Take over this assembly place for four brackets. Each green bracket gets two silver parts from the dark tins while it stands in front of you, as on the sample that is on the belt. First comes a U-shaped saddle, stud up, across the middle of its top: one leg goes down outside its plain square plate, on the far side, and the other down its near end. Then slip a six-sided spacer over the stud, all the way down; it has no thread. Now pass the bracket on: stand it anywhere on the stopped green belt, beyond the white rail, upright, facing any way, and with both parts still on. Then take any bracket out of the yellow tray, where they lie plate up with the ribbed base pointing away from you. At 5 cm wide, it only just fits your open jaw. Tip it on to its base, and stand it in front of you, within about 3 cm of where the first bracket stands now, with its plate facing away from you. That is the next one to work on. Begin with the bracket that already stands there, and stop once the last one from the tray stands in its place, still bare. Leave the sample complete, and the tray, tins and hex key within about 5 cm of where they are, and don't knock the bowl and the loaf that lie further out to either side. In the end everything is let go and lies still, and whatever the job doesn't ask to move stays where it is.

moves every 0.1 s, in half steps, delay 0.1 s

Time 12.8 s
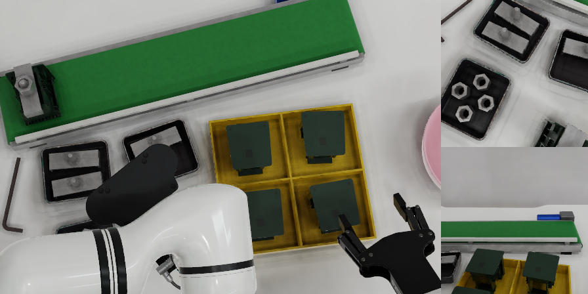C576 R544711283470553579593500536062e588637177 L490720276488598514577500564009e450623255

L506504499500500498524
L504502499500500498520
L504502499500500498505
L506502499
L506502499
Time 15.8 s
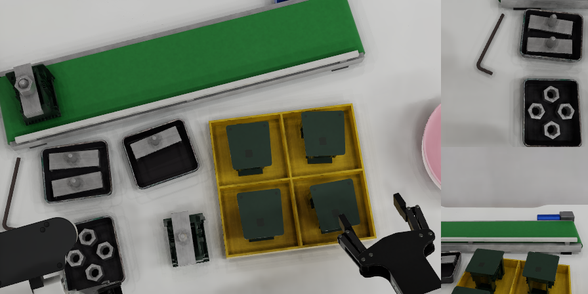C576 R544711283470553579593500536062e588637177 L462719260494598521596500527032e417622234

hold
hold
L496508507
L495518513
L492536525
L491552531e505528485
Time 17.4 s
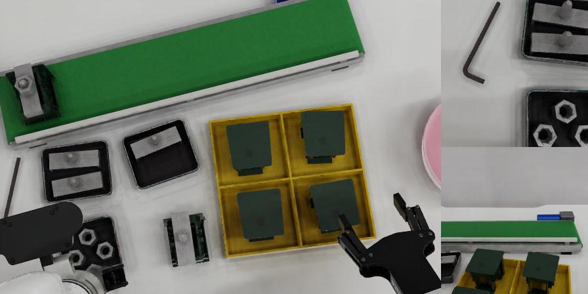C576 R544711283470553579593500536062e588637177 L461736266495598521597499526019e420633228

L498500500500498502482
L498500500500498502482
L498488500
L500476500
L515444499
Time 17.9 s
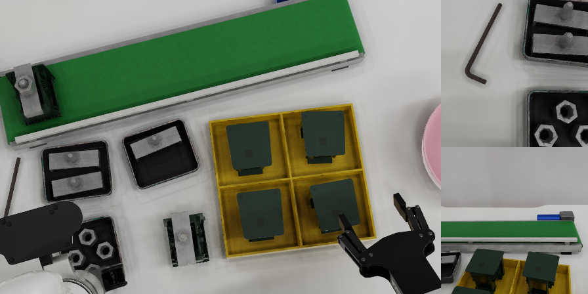C576 R544711283470553579593500536062e588637177 L460734266494598520596500527019e420633229

L529420500
L559414501
L578418499
L582442498e554512543
L562464500e547514529
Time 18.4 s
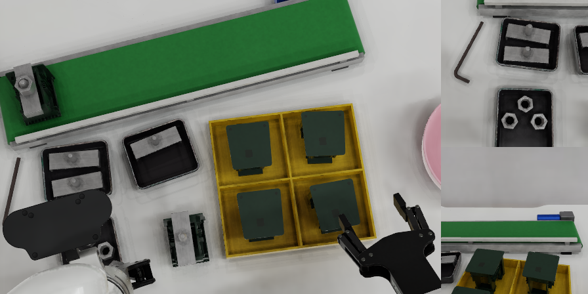C576 R544711283470553579593500536062e588637177 L472717266494598520596500527019e425630238

L546478496
L538482496
L530486496
L519490498
L515492499
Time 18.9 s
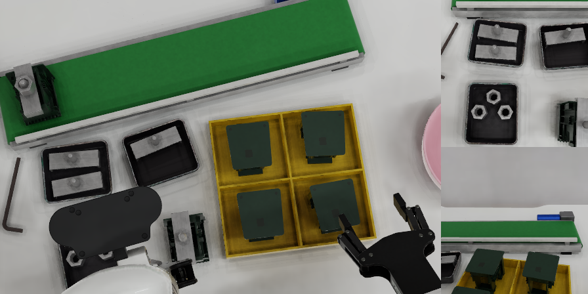C576 R544711283470553579593500536062e588637177 L482711265495598521596500526019e434632243

L513492499
L515492499
L513494499
L513494499
L513494497
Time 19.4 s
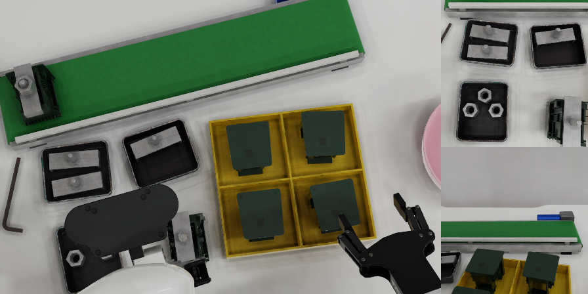C576 R544711283470553579593500536062e588637177 L486710265495598521596500526019e438632245

L507496497
hold
hold
hold
L500500508
L504500519
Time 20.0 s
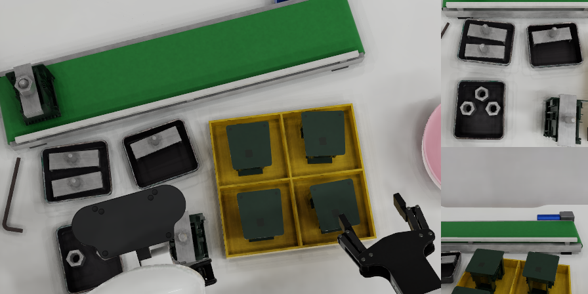C576 R544711283470553579593500536062e588637177 L487709265494598520596500527019e439632246

L507500530
L510500529
L509502525
L508502520
L508502518
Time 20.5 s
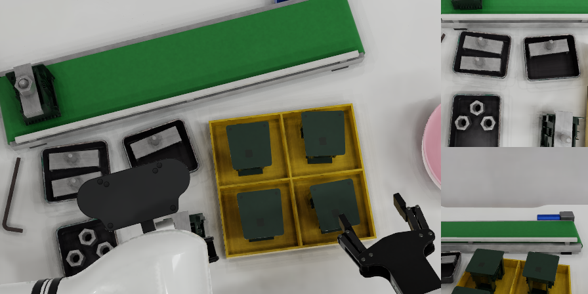C576 R544711283470553579593500536062e588637177 L488709271493598520596501527019e440630248

L508500510
L506500510
L508500512
L507500516
L508500512
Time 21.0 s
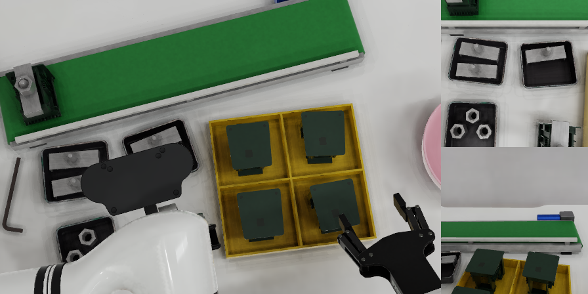C576 R544711283470553579593500536062e588637177 L488710275493598520596501527019e441630248

L505500505
L506500501
L504500499
L504500499
L504500501
L504500501
hold
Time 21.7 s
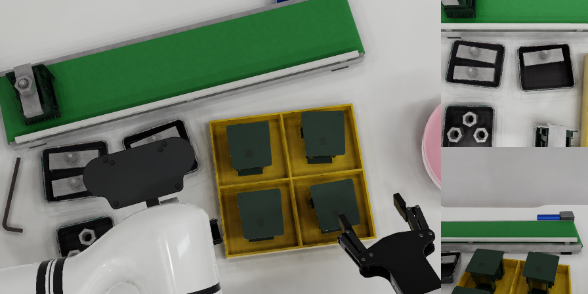C576 R544711283470553579593500536062e588637177 L489710276494598520596500527019e442629249

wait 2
L502504498
L502506498
L500512500
L498518502
L498522500
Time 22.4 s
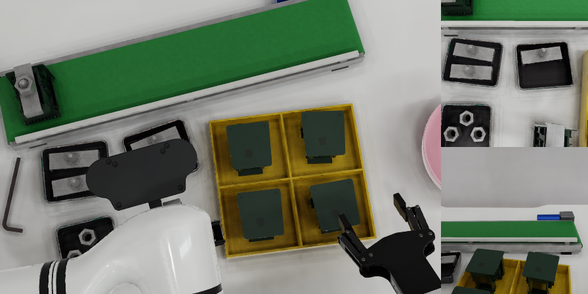C576 R544711283470553579593500536062e588637177 L489711276494598520596500527019e442630248

L498524500
L498528500
L498532500
L500530500
L500526500
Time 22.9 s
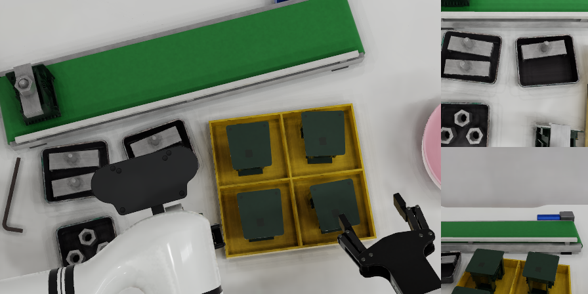C576 R544711283470553579593500536062e588637177 L489718275494598520596500527019e442633247

L502516500
L502508500
L502502502
L502502502
L502500502500500500514
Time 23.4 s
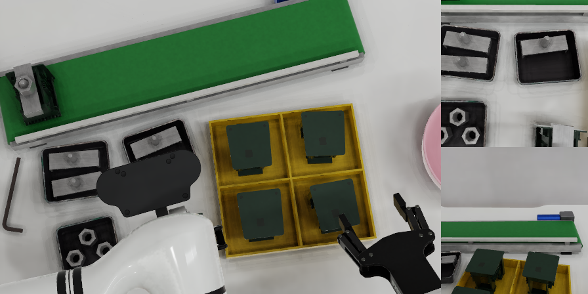C576 R544711283470553579593500536062e588637177 L490720275494598520596500527019e443634246

L500500502500500498514
L500500500500500498512
hold
hold
hold
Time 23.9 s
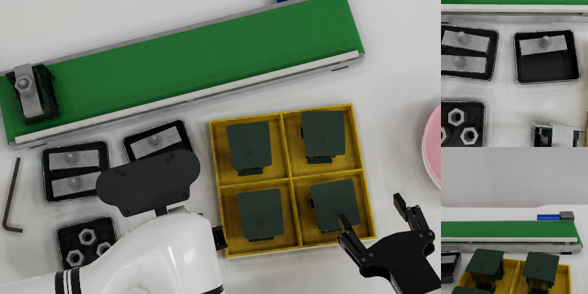C576 R544711283470553579593500536062e588637177 L490720275495598520596499527032e443634246

hold
L501490496502500500530
L500482492504502501530
L499474475511510505520
L500472463519516506500e500498502
L504482464513516505500e502498502
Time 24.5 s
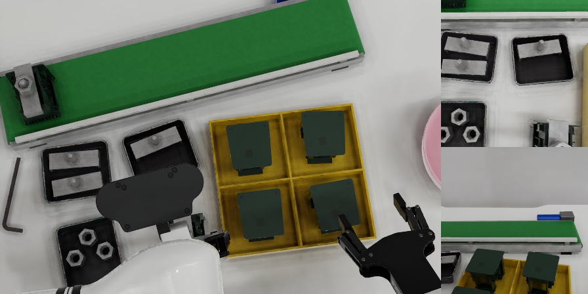C576 R544711283470553579593500536062e588637177 L491717273495596527597499524061e442634246

L501492478509512504500
L499494487508506502500
L499498487504504501500
L497500495
hold
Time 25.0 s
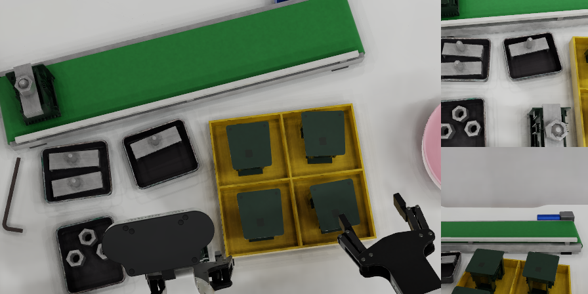C576 R544711283470553579593500536062e588637177 L492715268495594534599499516062e443634245

hold
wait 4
L498506508
L497512514502500500500
L496526528504500501500
L494538536506500501500
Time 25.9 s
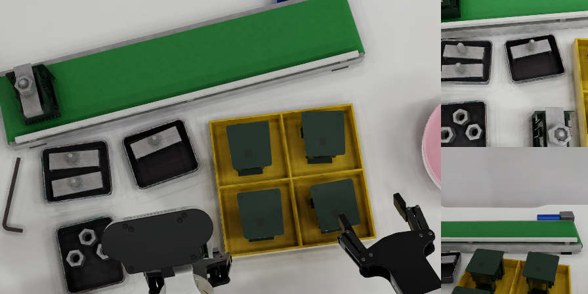C576 R544711283470553579593500536062e588637177 L491716270495594535599500516062e442635245

L494542534
L496542526
L498538520e500520482
L498536516e501522480
L502528509
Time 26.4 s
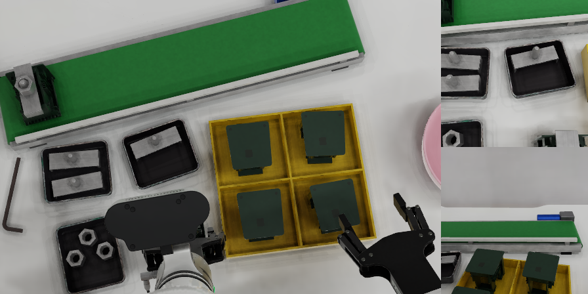C576 R544711283470553579593500536062e588637177 L489726277494593537599500516062e442637243

L502518509
L501508504500502500492
L502504502500502500492
L502502500500500500484
L502500500500500500484
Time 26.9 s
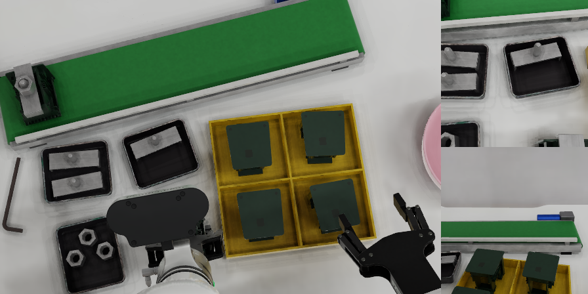C576 R544711283470553579593500536062e588637177 L489729278494593537599500516053e443639241

L500500500500500500484
L500500502500500500484
L500500502500500500492
L500500502500500500492
L500492500500500500492
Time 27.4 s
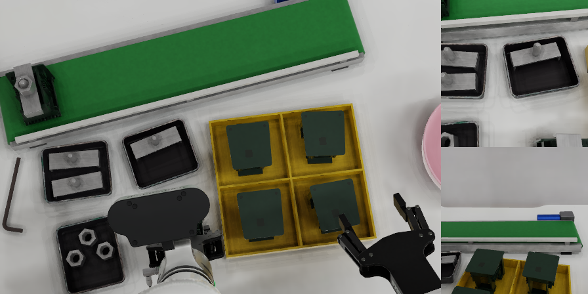C576 R544711283470553579593500536062e588637177 L489729278494593537599500516050e443639242

L500486500
L498464502
L495448503e487490503
L492434508e482484506
L488432506
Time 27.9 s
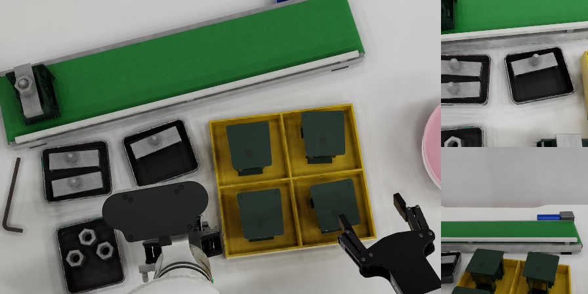C576 R544711283470553579593500536062e588637177 L489721278494593537599500516050e441637243

L490446508
L494462507
L498482502
L498494502
hold
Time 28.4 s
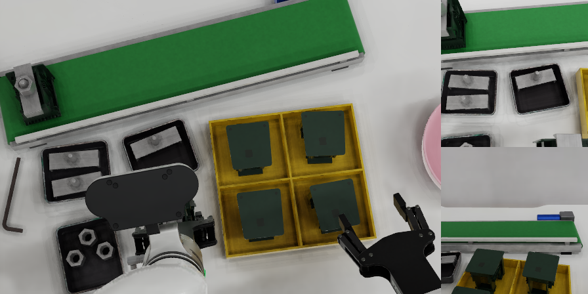C576 R544711283470553579593500536062e588637177 L487712280494593537599500516050e439633245

hold
L491500514
L483498531
L475498554502496498490
L471498563502494498490
L468500569502494498490
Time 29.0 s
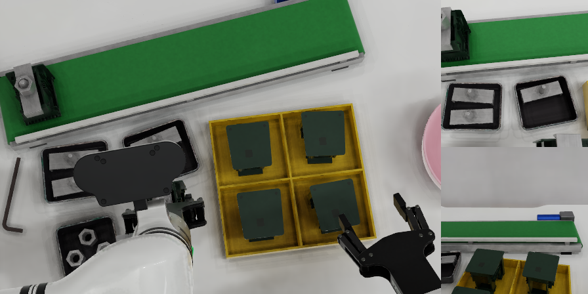C576 R544711283470553579593500536062e588637177 L483712286493593537599500517050e437631245

L466498568500494498490
L464498568
L462498567500494500490
L475500546
L475498546
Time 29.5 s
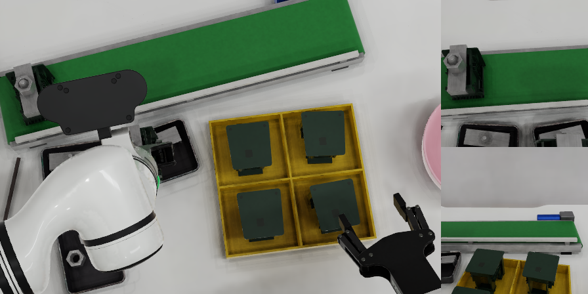C576 R544711283470553579593500536062e588637177 L474712302492593536598501521050e434626247

L473500555500496498490
L462496569502492498490
L475498546
L475500548
L473506557500498500490
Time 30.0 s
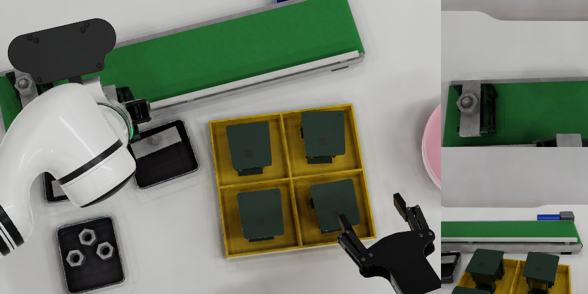C576 R544711283470553579593500536062e588637177 L467712314491593536597500523050e435623249

L464504570502494500490
L482504541
L488520536502494498490
L488540542
L489542532
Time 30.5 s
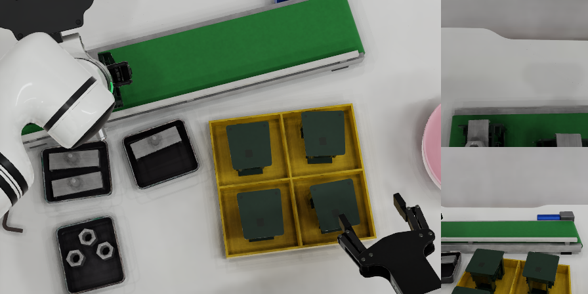C576 R544711283470553579593500536062e588637177 L461715326490593536597501525050e441623252

L495536515
L505526503
L505514503
L503504503500500498514
L503500503500500498513
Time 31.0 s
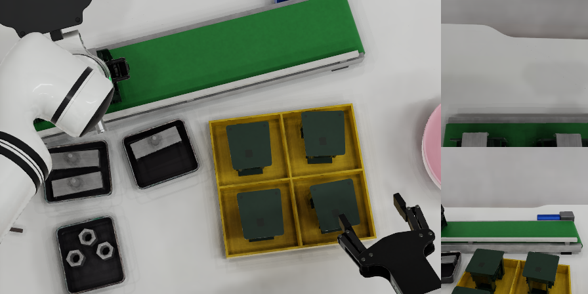C576 R544711283470553579593500536062e588637177 L460722329490593536596501526051e447625253

L503500503500500498510
hold
hold
hold
hold
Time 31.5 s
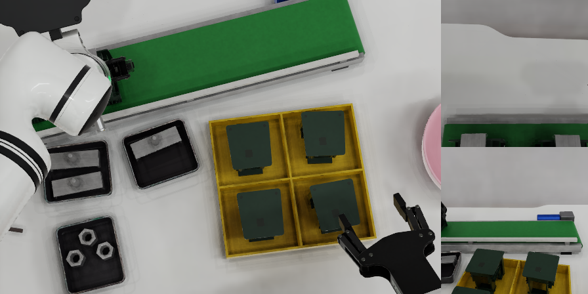C576 R544711283470553579593500536062e588637177 L460722329490593536596500526062e446625253

L503486495
L503474488
L499454477
L498440471
L499450477
L491466467498514502500
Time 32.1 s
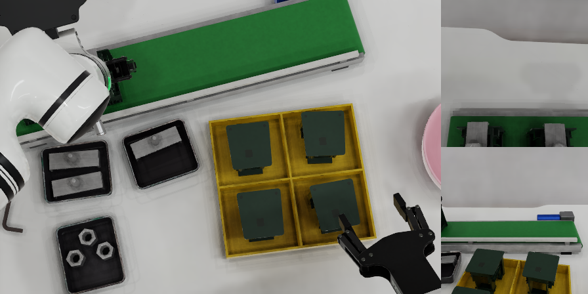C576 R544711283470553579593500536062e588637177 L462712326491593537596499527062e438622252

L484472453496522501500
L470488442495530503500
L469502438496536501500
L468510435494538501492
L469508440494538501492
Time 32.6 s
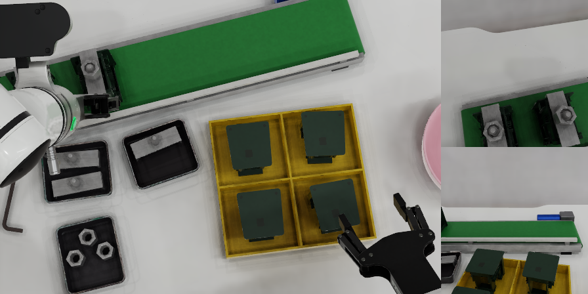C576 R544711283470553579593500536062e588637177 L457708313499594535600500501061e424619244

L469508440494538501484
L467508439494538501484e454494449
L467508439494536501484e458494449
L469508440494534501484
R496514491503502503500 L469506440496536501486
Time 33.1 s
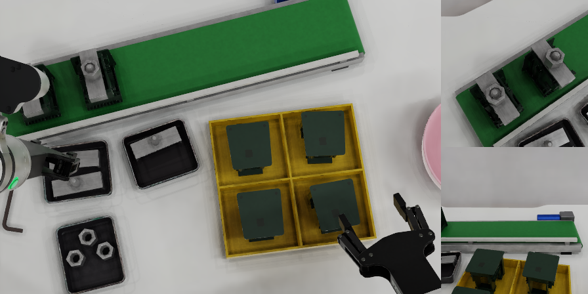C576 R544711283470553579593500536062e588637177 L450710298510595528594500465036e412616233

R492526480505504503500 L467508437495538503491
R484540470505504503500 L473508449495528503500
R483540474508504502500 L480506463496518501500
R485538476508502502500 L487502475498516502500
R487528483508502502500e498520518 L488502479498512502500
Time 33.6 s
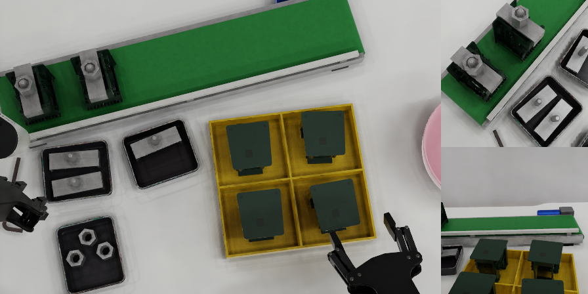C576 R542718278472548583595500532062e585639178 L444711287515597521581500442024e407613225

R489522485 L492502482498510500500
R490514490502502502500 L493502486498506500500
R491512494503502503500 L492502490500504502500
R493512496 L492502492
R491514494 L494502490500506502500
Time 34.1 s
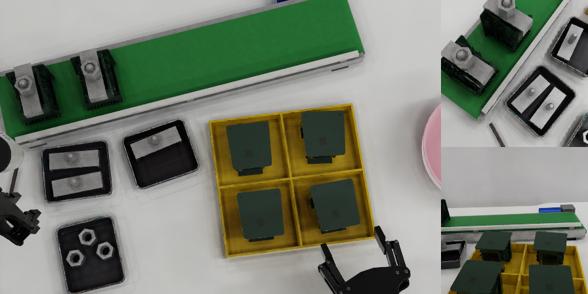C576 R540723276472544585595500531062e584642181 L443712283516597519577500436024e406612223

R491512496502502500500 L494502490500506502500
R491512496504502501500e502516517 L494502488498506500500
R493508496e510514519 L494502488
R495504497 L493502494
L497500497
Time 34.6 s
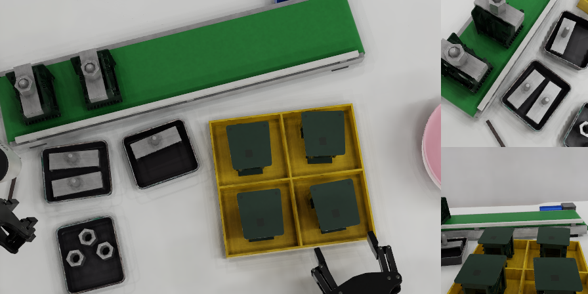C576 R539725275473543586596500530062e583645184 L442712282517597518574500433024e405612222

hold
hold
R499504506500504500500
R497506512500508500500
R496510526500514500500
R496514534500518500500
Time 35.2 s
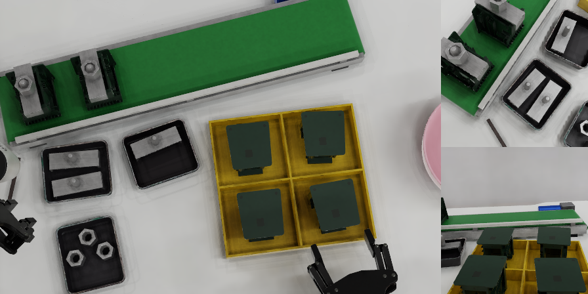C576 R538726276476543587596500526062e581647186 L442712281517597518574500433024e405612222

R495514538500514502500e500532545
R488512536501508504500
R489508532
R488508526
R492504519
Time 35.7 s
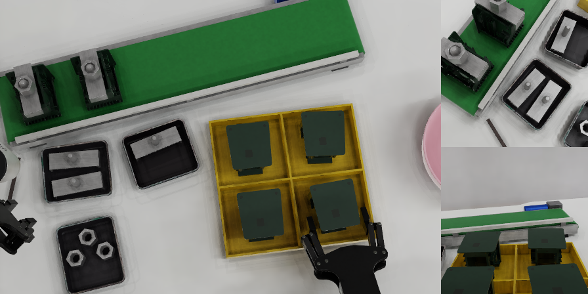C576 R537730284484542589598500518062e581653195 L442712281517597518574500433024e405612222

R493502513
R497500505500498500494
R498498502500500500494
R500500500500500500488
R498500500500500500488
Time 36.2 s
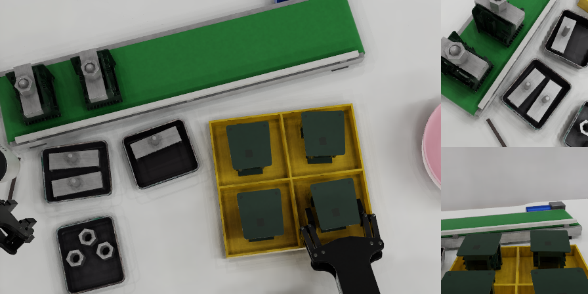C576 R536730287483542589598500518056e582654199 L442712281517597518574500433024e405612222

R498500500500500500488
R498498502500500500488
R500498502500500500494
R500500500500500500494
R502492500500500500494
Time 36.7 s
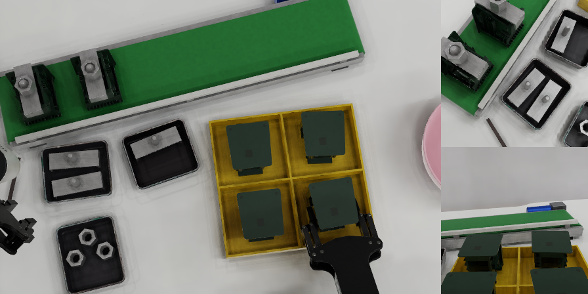C576 R536730287483542589598500518050e582654198 L442712281517597518574500433024e405612222

R502484500500500500504
R502468500502498500500
R500458498502494500500
R500460500e535488490
R500470500502496502500e531492499
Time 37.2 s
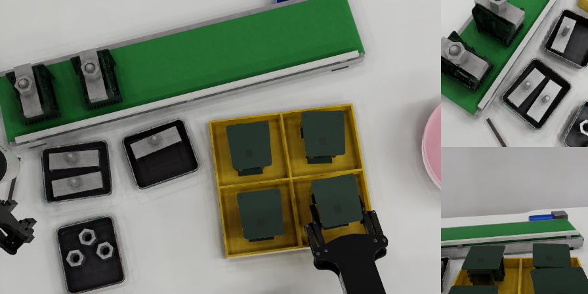C576 R537724287482541589598499520050e585652195 L442712281517597518574500433024e405612222

R498484502
R500494502
hold
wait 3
R505498503498496500508
R511498507494490499500
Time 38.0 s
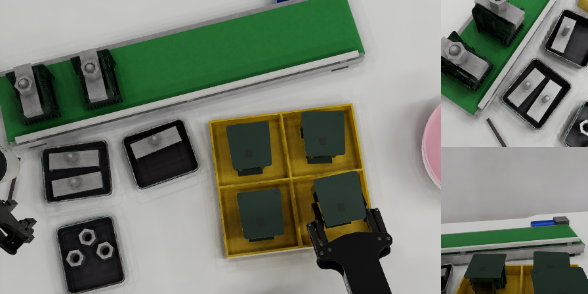C576 R536721287479541589597500523050e590651194 L442712281517597518574500433024e405612222

R526498514487482495500
R534496520483474494500
R530488521479474493500e521472470
R516484520476476490500e346484420
R486466517470488495500
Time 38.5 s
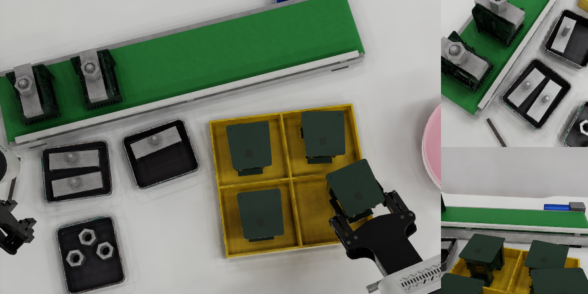C576 R541720290466554577591498542050e597646192 L442712281517597518574500433024e405612222

R490478508459492481500e378520495
R495486497450498466500e459542552
R494482499446506459500e506566616
R490468506452514456500e521578671
R486450515464522459500e512572720
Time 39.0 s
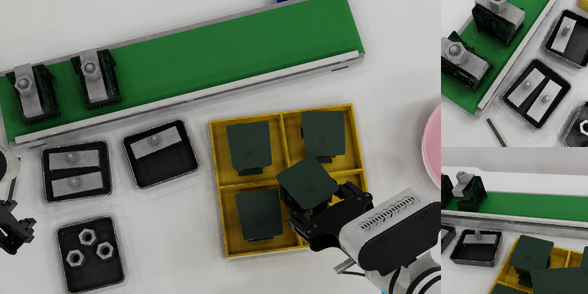C576 R527715288460574554585508552050e581651196 L442712281517597518574500433024e405612222

R476444517476520468500e490548723
R452448503481514477500e462516723
R433462489481508483500e436484701
R431476480481504485500
R437490480481504485500
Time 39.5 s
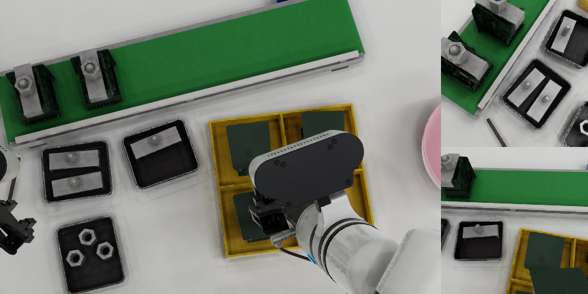C576 R516707287482591538592502539050e576657241 L442712281517597518574500433024e405612222

R434498473478508489500e422442599
R436502473480508489500
R448520478482508490500
R450540474481510494500
R457548474481510494500
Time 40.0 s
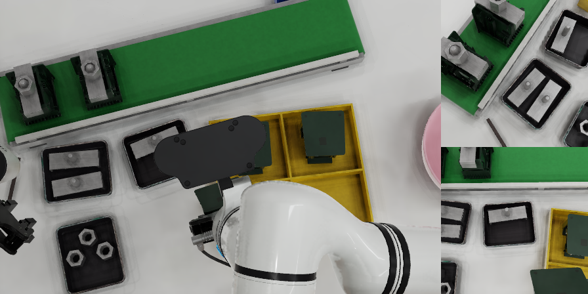C576 R501709280493597521595500531050e558645262 L442712281517597518574500433024e405612222

R463554475483508494500
R466558476485508495500
R472556479485508495500
R478552487489506495500
R485550493495504497500
